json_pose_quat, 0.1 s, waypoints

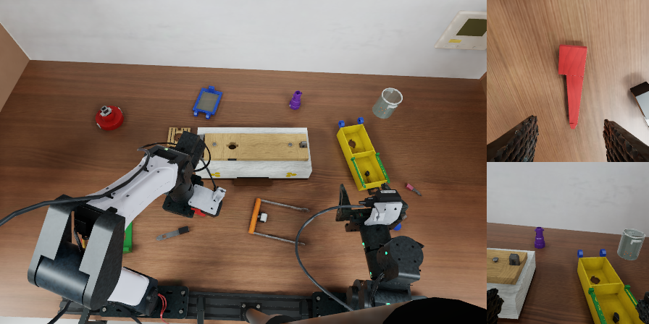R 240 -244 186, 100 6 -8, 7 -100 7, 89. L 236 168 49, 1 -1 -100, -97 23 -2, 43. Camera -32 33 836, 45 0 -89, 3 -100 2
{"right": {"position": [0.240, -0.244, 0.186], "rotation": [0.002, 0.732, 0.046, 0.680], "gripper": 0.089}, "left": {"position": [0.236, 0.168, 0.049], "rotation": [0.002, -0.622, 0.783, -0.008], "gripper": 0.043}}

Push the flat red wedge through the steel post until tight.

{"left": {"position": [0.233, 0.169, 0.039], "rotation": [-0.004, -0.627, 0.779, -0.003], "gripper": 0.042}}
